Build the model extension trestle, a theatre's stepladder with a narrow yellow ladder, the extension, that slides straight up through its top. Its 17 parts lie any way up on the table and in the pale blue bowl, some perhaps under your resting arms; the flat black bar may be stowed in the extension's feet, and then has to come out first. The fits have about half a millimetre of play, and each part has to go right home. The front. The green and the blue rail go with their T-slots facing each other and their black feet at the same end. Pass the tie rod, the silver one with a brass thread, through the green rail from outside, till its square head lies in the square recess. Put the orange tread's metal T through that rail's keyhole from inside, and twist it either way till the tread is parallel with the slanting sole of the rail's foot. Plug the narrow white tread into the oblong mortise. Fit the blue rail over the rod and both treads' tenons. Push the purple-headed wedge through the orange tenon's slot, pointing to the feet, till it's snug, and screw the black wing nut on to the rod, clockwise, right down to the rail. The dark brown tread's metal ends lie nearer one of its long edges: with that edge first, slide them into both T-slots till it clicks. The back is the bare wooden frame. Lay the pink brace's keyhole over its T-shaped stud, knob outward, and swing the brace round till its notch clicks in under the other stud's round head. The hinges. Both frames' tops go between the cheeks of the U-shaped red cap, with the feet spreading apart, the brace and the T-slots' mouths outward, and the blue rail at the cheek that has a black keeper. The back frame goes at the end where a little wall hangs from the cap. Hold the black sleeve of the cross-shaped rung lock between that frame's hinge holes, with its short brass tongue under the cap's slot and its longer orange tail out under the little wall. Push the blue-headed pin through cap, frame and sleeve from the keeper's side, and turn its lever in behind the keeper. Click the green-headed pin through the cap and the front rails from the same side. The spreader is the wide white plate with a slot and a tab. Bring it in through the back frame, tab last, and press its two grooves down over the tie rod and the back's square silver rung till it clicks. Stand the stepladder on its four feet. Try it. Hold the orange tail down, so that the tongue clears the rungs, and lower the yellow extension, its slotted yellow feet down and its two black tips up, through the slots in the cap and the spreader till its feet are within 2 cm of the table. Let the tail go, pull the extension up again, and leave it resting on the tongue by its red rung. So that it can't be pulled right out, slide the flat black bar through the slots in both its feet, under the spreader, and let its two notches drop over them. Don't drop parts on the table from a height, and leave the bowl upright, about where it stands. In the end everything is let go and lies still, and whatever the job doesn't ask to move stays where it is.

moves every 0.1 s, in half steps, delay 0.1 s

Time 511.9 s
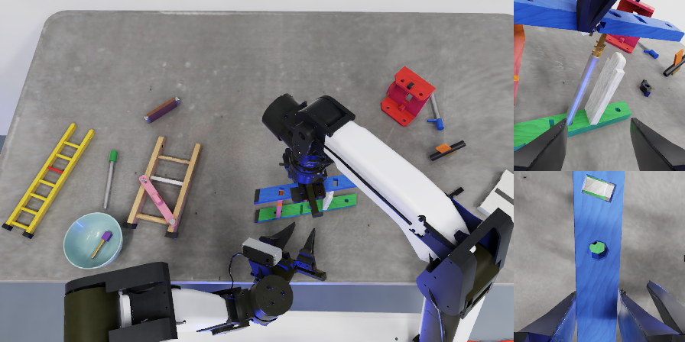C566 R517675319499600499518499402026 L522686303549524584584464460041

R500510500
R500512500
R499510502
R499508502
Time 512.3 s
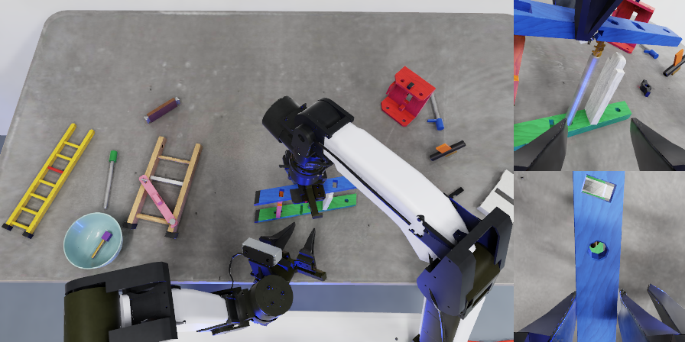C566 R517677319499600499518499402026 L522686303549524584584464460041

R500510500
R500512500
R500514500
R502518499
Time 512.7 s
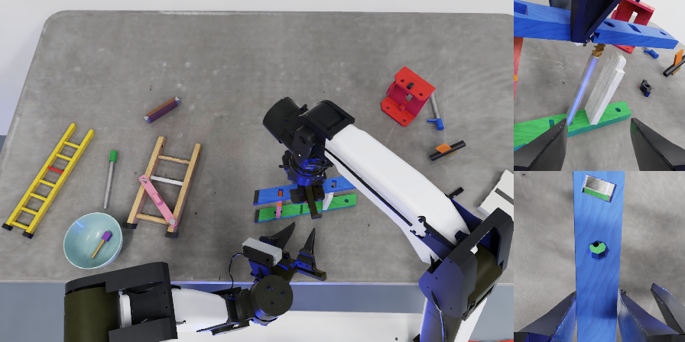C566 R516677319497600500518500402026 L522686303549524584584464460041

R500500500500500500490
R500500500
hold
hold
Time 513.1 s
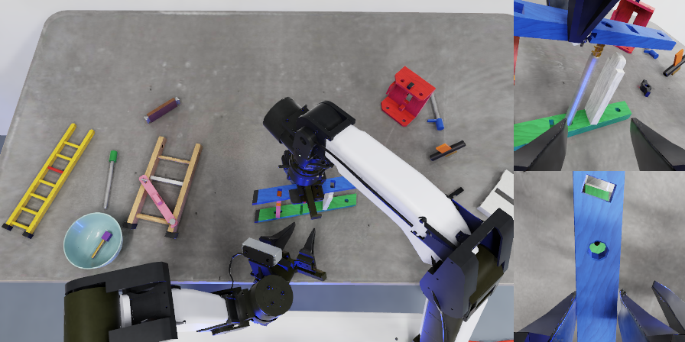C566 R516677319497600500518500402026 L522686303549524584584464460041

hold
R504492499 L505502505492492488500
R508482500498500494490 L512504507483482478500
R508486500498500494490 L517504510479476469500
R506494500 L517506508478476467500
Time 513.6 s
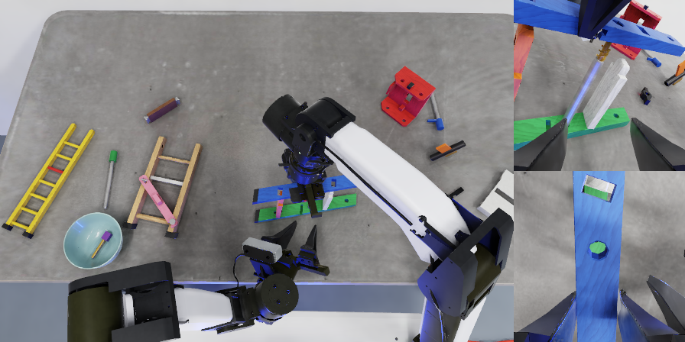C566 R516675319498600499518499402026 L524686304545524586583452471041

R504500499 L516508506478476467500
L516506506480476466500
L514506506482474466500
L514506506482474466500
